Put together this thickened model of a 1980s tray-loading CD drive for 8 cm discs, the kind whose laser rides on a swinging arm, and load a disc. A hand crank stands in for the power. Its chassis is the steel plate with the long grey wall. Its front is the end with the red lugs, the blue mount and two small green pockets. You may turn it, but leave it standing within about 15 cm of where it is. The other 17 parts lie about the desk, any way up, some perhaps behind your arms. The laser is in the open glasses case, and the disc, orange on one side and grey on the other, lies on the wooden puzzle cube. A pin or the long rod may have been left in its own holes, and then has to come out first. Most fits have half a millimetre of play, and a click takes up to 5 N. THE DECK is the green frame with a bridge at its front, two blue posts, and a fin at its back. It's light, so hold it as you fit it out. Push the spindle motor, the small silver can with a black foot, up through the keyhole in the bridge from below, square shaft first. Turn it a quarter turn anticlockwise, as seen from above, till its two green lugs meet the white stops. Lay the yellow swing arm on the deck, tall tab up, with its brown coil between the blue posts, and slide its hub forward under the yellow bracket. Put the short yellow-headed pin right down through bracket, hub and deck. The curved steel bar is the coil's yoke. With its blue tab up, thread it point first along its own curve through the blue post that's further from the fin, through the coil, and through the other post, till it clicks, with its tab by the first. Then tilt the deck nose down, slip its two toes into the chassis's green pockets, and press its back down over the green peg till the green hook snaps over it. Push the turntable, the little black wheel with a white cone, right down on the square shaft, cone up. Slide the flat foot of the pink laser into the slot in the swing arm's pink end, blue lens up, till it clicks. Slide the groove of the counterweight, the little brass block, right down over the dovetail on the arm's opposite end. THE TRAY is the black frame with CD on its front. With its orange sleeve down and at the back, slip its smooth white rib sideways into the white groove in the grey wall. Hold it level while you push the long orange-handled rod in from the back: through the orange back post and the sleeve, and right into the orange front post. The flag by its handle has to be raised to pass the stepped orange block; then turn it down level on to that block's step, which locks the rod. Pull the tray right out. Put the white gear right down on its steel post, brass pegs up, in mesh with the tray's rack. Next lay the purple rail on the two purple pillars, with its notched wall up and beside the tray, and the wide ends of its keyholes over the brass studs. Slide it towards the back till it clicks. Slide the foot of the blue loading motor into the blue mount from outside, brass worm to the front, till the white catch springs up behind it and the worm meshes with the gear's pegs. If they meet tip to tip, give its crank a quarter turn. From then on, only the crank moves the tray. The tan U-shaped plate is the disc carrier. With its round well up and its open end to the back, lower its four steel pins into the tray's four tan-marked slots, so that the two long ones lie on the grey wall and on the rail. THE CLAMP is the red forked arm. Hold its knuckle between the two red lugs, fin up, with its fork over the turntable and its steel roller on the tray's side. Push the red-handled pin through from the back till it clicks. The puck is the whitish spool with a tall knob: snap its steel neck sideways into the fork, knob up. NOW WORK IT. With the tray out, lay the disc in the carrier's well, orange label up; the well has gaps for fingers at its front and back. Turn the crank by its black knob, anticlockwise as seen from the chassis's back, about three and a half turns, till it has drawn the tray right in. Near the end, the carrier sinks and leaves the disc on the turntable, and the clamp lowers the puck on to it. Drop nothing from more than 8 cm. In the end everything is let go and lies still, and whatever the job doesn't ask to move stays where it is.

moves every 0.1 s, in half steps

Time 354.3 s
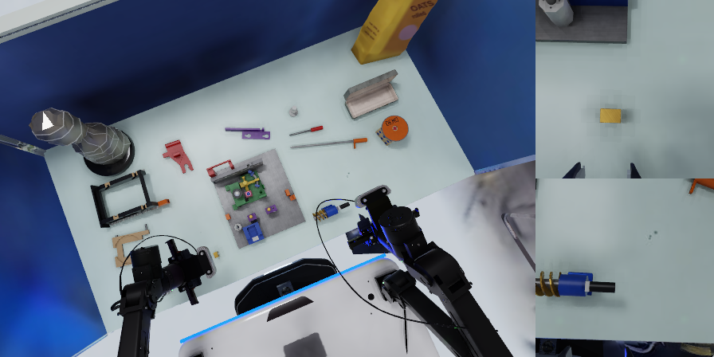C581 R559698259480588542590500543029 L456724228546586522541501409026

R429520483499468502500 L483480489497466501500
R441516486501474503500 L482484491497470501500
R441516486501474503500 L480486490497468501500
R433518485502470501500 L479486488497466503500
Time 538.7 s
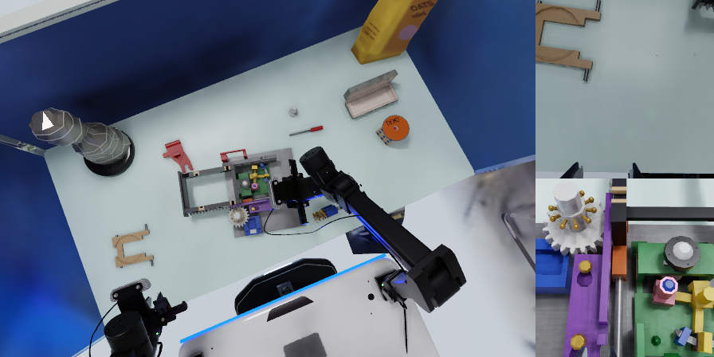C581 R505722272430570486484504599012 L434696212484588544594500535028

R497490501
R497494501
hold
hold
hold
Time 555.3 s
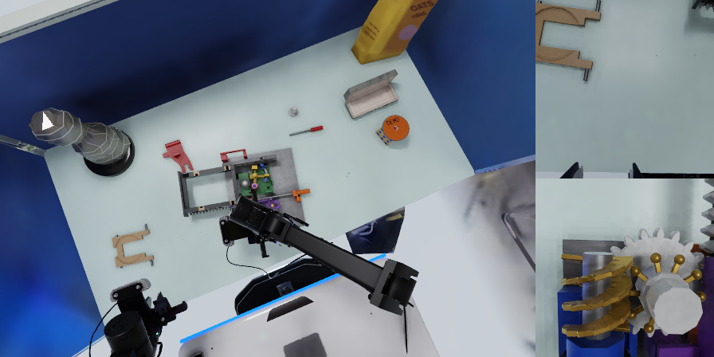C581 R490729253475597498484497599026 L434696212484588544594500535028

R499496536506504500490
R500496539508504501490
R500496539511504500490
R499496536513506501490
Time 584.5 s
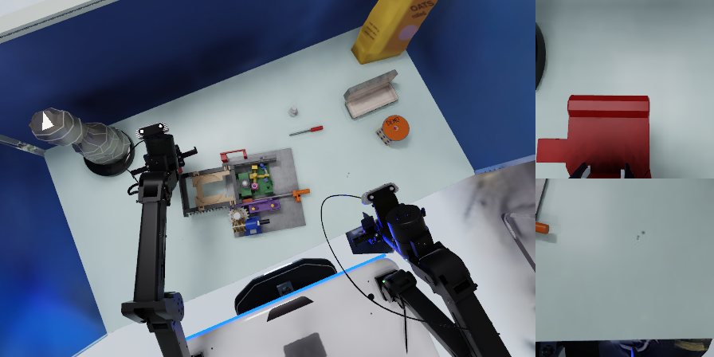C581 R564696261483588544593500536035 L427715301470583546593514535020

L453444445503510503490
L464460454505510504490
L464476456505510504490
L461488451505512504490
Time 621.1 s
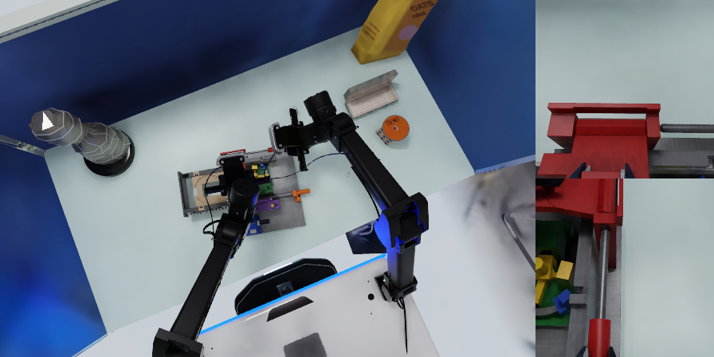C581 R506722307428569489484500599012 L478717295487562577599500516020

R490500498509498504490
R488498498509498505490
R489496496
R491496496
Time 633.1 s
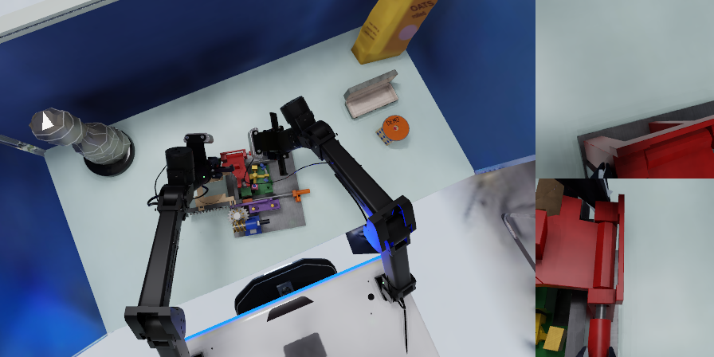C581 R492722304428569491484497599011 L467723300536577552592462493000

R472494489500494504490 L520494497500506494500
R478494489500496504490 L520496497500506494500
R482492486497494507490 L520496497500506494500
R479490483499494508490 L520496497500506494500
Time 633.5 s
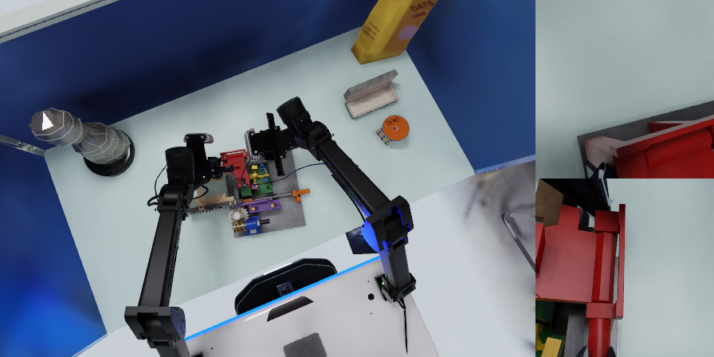C581 R490722304428569490483496599011 L467723300536577552592462493000

R477490482499492508490 L520496497500506494500
R474486479498492510490 L520494497500506494500
R471484476498490512490 L520496497500506494500
R469484475498490512490 L520496497500506494500
R469484475498490512490 L520496497500506494500
R469484475498490512490 L520496497500506494500
R469484475498490512490 L520496497500506494500
R471484476498490512490 L520494497500506494500
R469484475498490512490 L520496497500506494500
R469484475498490512490 L520496497500506494500
R469484475498490512490 L520496497500506494500
R471484476498490512490 L520494497500506494500
R477488482498492510490 L520496497500506494500
R482490486499494508490 L520496497500506494500
R485492488500496506490 L520496497500506494500
R485492490500496506490 L520496497500506494500
R490496492 L520496497500506494500
R495498496499498504490 L520496497500506494500
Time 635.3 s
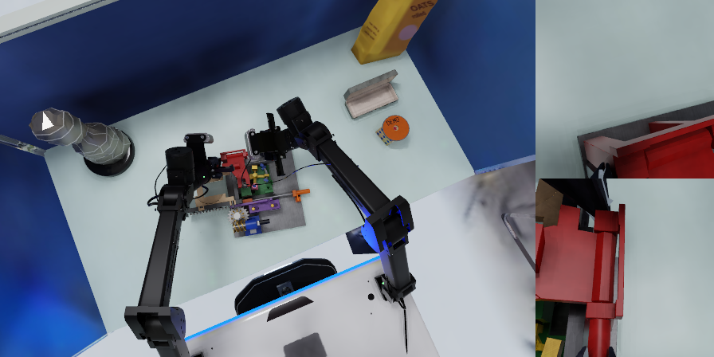C581 R490722304428568491483496599011 L467723300536577552592462493000

R498500499499500502490 L520494497500506494500
R501502503500500500490 L520494497500506494500
L520496497500506494500
L520496497500506494500
L520496497500506494500
L520496497500506494500
L520496497500506494500
L520494497500506494500
L520496497500506494500
L520496497500506494500
R500500500500500500514 L520496497500506494500
R500500500500500500510 L520494497500506494500
R500500500500500500507 L520496497500506494500
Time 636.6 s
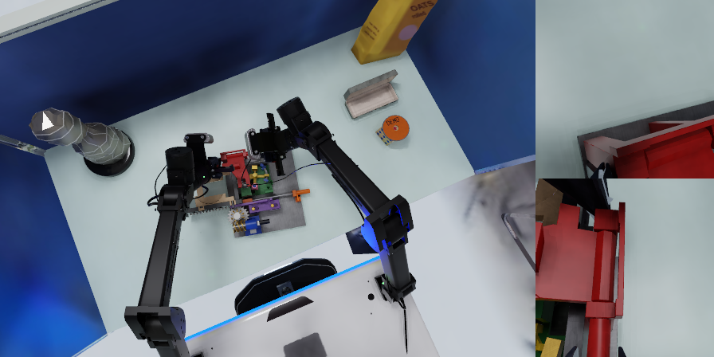C581 R490723304428568490483497599021 L467723300536577552592462493000

L520496497500506494500
L520496497500506494500
L520496497500506494500
R506492500 L520494497500506494500
R512488502 L520494497500506494500
R527474502 L520496497500506494500
R539458504 L520494497500506494500
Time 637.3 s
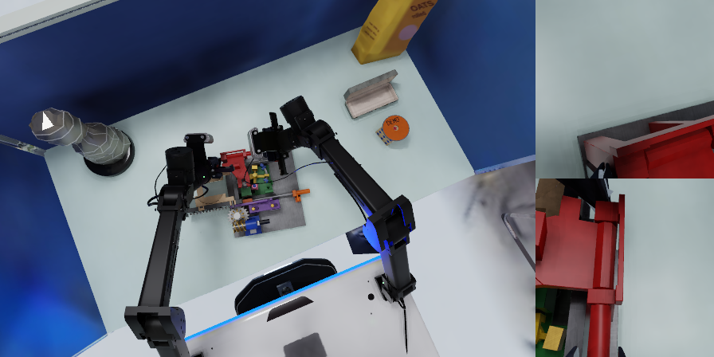C581 R493721305428569490484497599021 L467723300536577552592462493000

R542452503 L520496497500506494500
R540454501 L520496497500506494500
R525472497 L520496497500506494500
R508484495 L520496497500506494500
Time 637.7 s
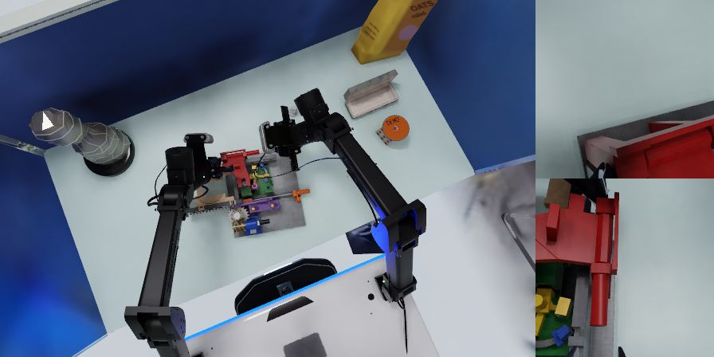C581 R500715306428569491484496599021 L467723300536577552592462493000

R500494494 L520496497500506494500
R498494493 L520496497500506494500
R500494496 L520496497500506494500
R500494496 L520496497500506494500
R500494496 L520496497500506494500
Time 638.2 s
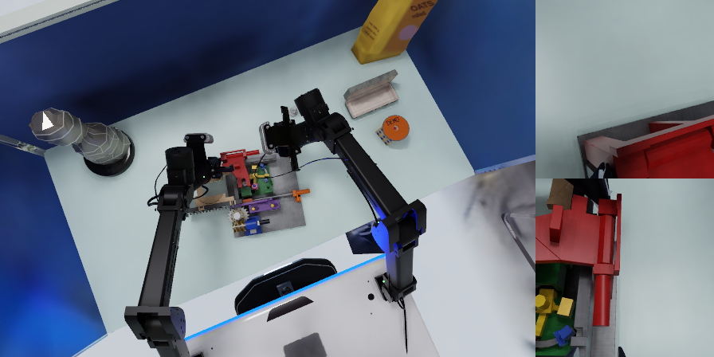C581 R499714306428568491484496599021 L467723300536577552592462493000

R501496498 L520496497500506494500
L520494497500506494500
L520496497500506494500
L520496497500506494500
L520496497500506494500
R515506517498508499505 L510496497500504496500
R528510532498518499505 L498498495
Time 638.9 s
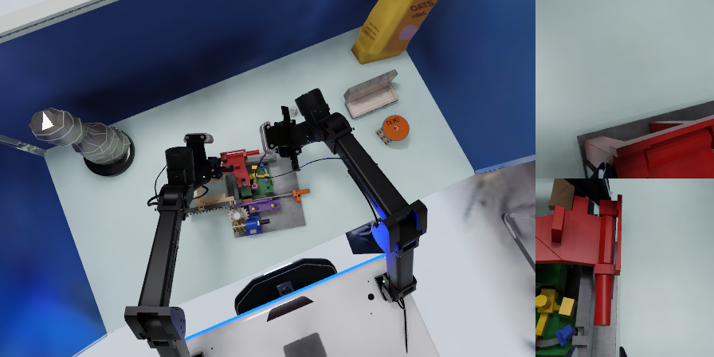C581 R500714306427568490484497599022 L467723300536577552592462493000

R544516552498528499500 L483494493501502498500
R550518565499532497500 L471492493500500500500
R548518564500532496500 L459490495
R547520561498532495500 L451482487498494506500
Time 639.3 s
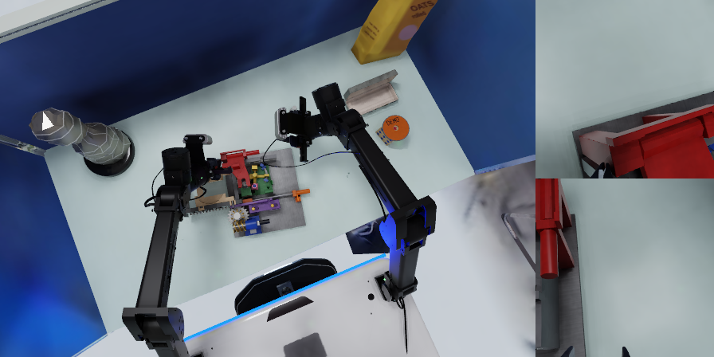C581 R509717316427568503503499600025 L466722299541576550590458490000

R549526562496534494500 L443472482498490510500
R548526559497532497500 L440470479499488513500
R551530563496534494500 L439476459499486514500
R553530563496534494500 L439482442495482517500
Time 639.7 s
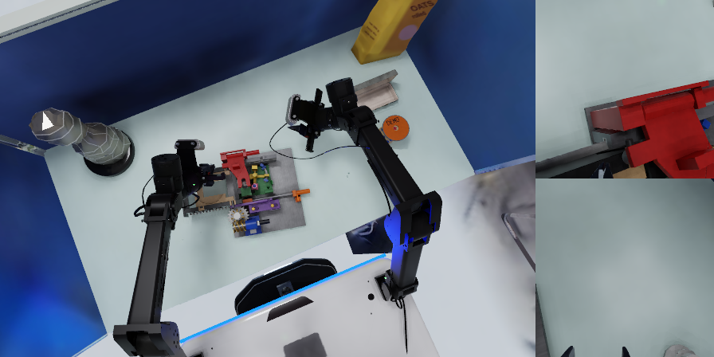C581 R518720326430570515522501598025 L462716292538577551591460493000

R549526562498532495500 L440480440495482517500
R545522556499530497500 L440480440497482518500
R538520551499526497500 L440488434495480519500
R537520549497526497500 L440490429495480519500
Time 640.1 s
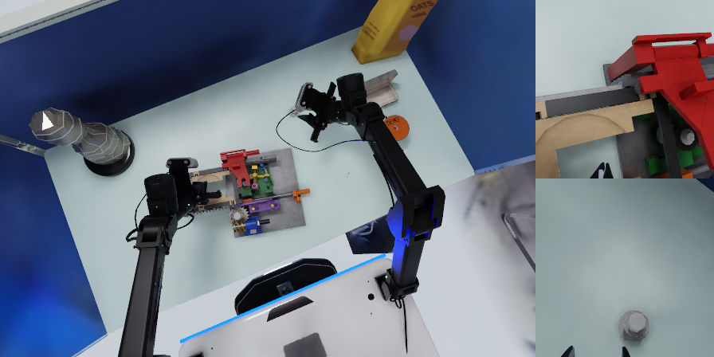C581 R525723335434571525537502593025 L458712280531580551594466498000

R527518534498518495500 L447494454496482516500
R515510521501510496500 L448494452496482516500
R506506511 L444494440495480517500
R503506510 L440488427495480519500
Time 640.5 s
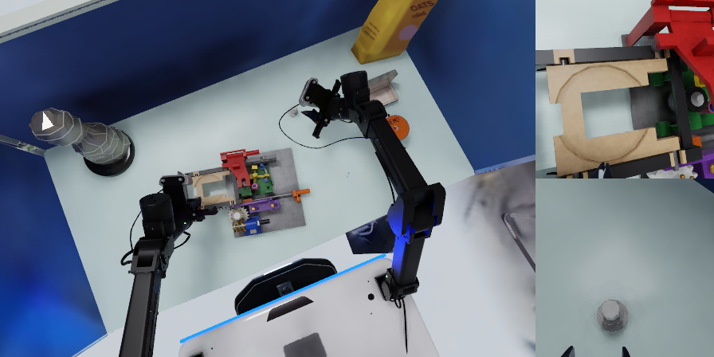C581 R528724338436571528541502591025 L455709269524582552595470503000

R503508508 L446492451496482516500
R504508506 L449498448493482517500
R502506505 L448498435493480517500
R501504503 L443490422493480519500
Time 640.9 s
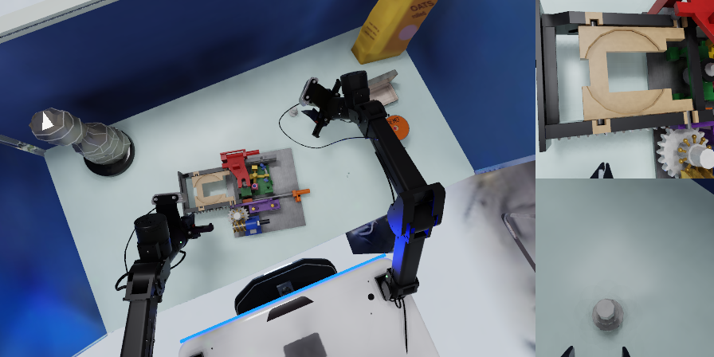C581 R528724338436572529542501591025 L452707260519584552596474507000

L449494448493482517500
L450498446492482516500
L449498433492480516500
L446490419491480518500
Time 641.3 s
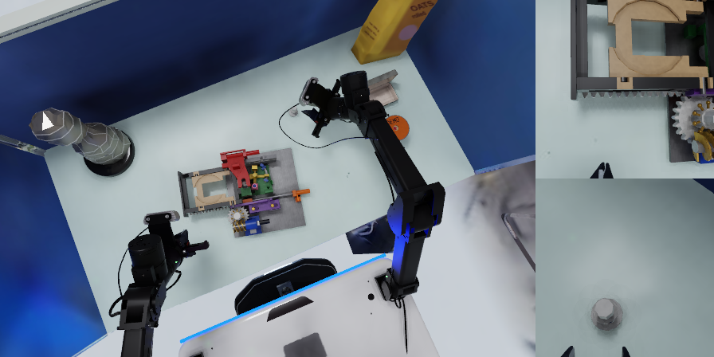C581 R528725338437572529543501590025 L448703247511585551597479514000

L451496444493482517500
L452500442492482516500
L449498433491482518500
L446490419490480520500
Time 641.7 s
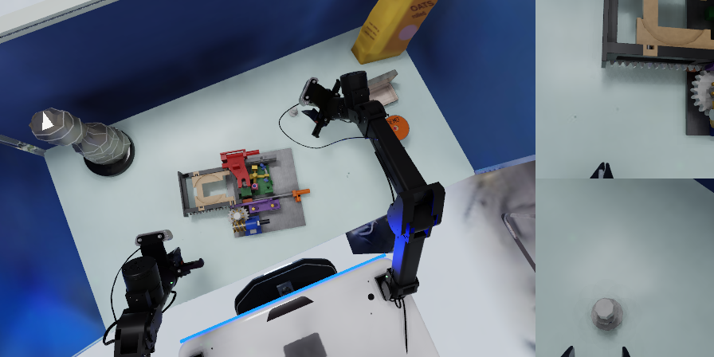C581 R528725338437572529543501590025 L445700237504586550597484519000

L452496442492482516500
L452498441492482516500
L451498434491482518500
L451494427491482518500
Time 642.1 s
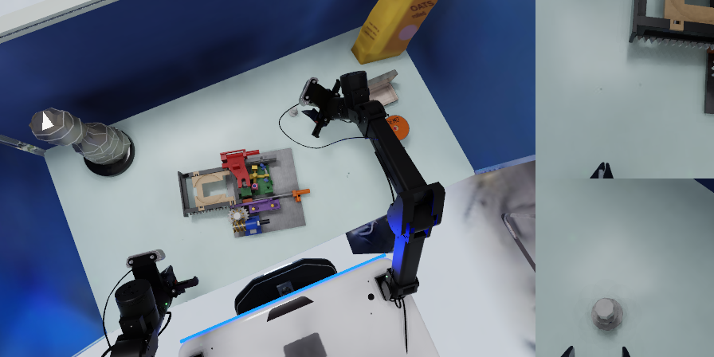C581 R528725338437572529543501590025 L442698228499587550596488524000

L456498438492482516500
L458500447490484515500
L460500454490486515500
L461502461492486514500
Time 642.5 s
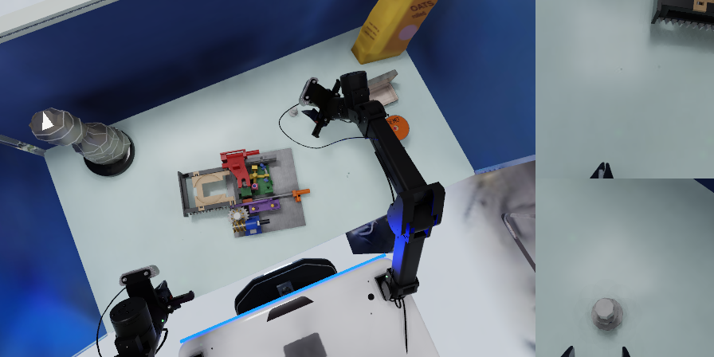C581 R528725338437572529543501590025 L439696219493587548595492529000

L464502467492488514500
L466504472493488512500
L468504472493488512500
L468504472493488512500
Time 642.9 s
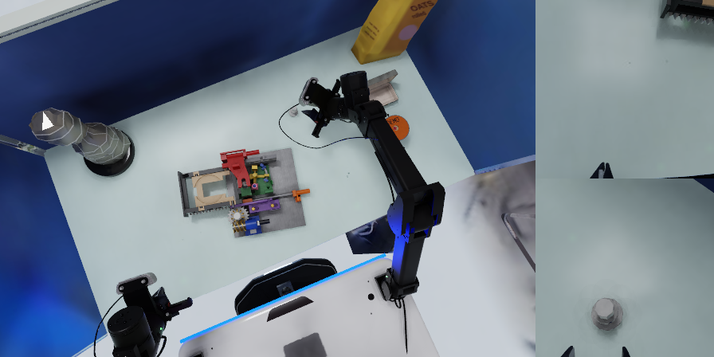C581 R528725338437572529543501590025 L438696215491587548595493530000

L468504472490488513500
L467504474490490513500
L469504479493490512500
L471502487494490510500
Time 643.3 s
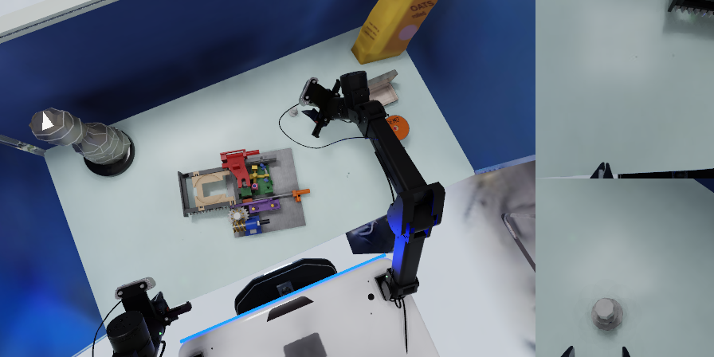C581 R528725338437572529543501590025 L437695213490588547595494531000

L472504489494490510500
L472506489494490510500
L472504489494490510500
L472504489494490510500
L480504492495494507500
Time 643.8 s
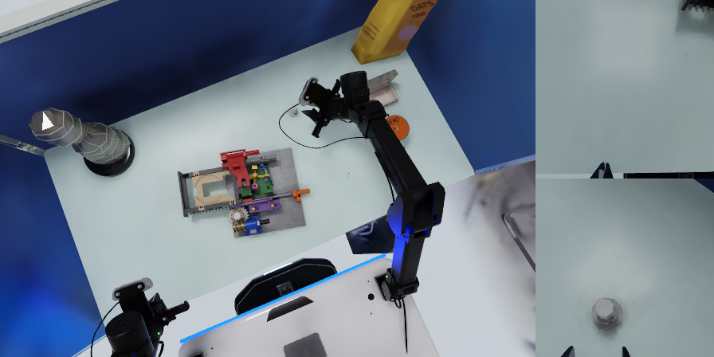C581 R528725338437572529543501590025 L435696212486588545594498534000

L487502495498496506500
L493502497
L496502499
hold
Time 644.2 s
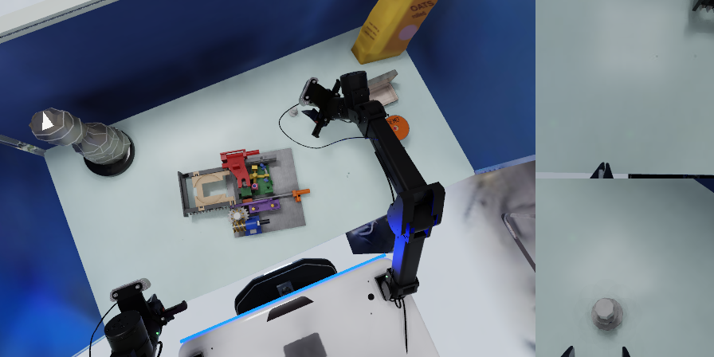C581 R528725338437572529543501590025 L434696212483588544593500536000

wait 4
R492508503
R486518508
R477524510499502502500
R475522514
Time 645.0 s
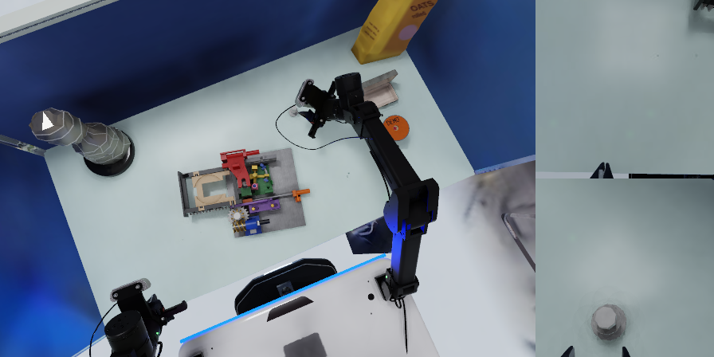C581 R525729339437572528543503590025 L434696212483588544593500536000

R482512514
R487508512
R487506510
R487508510
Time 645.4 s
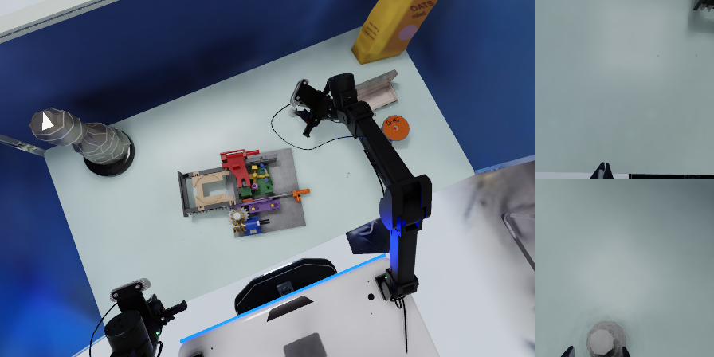C581 R523732340437572528543503590025 L434696212483588544593500536000

R490508509
R489506506
R490504509
R490504509
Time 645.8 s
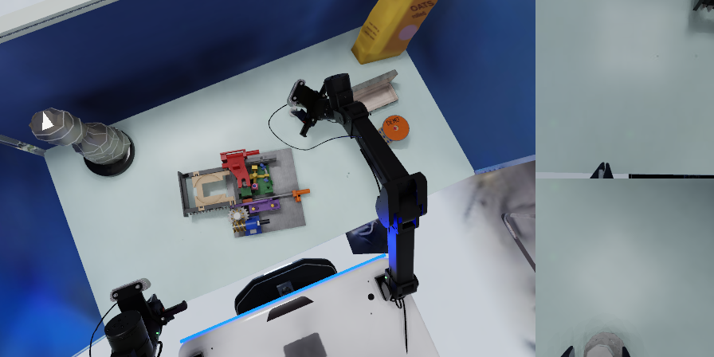C581 R521734341437572528543503590025 L434696212483588544593500536000

R493500506
R498498506
R499494504504500501474
R499496504504500501474
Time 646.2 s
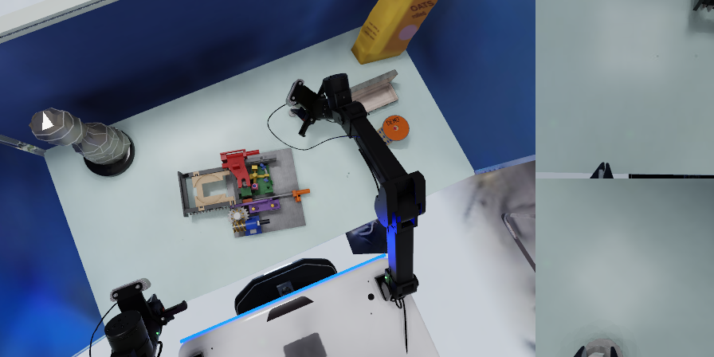C581 R520735342436571529543502590013 L434696212483588544593500536000

R501496503502500501487
R502496501500500500487
R500496500500500500488
hold
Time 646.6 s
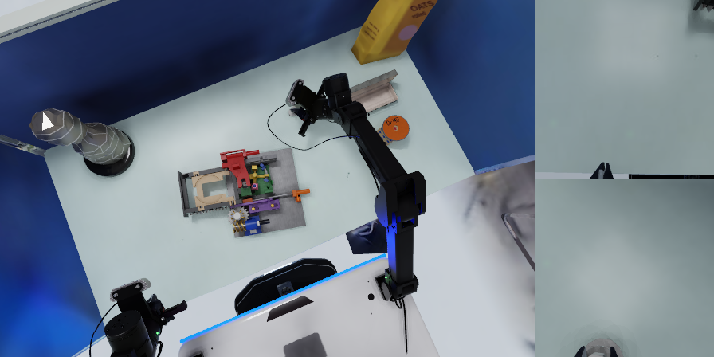C581 R520735342436571529543502590013 L434696212483588544593500536000

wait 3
R500482500
R500468500
R497448497
R494436493
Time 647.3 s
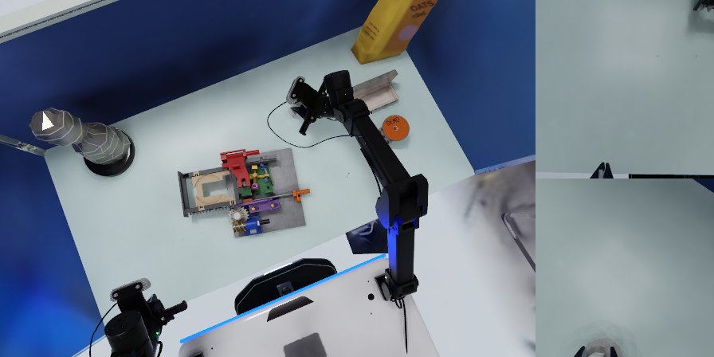C581 R520729342437572529543502590013 L434696212483588544593500536000

R488442480497496501490
R483454467496494500490
R475466454496492500490
R470468450495492502490
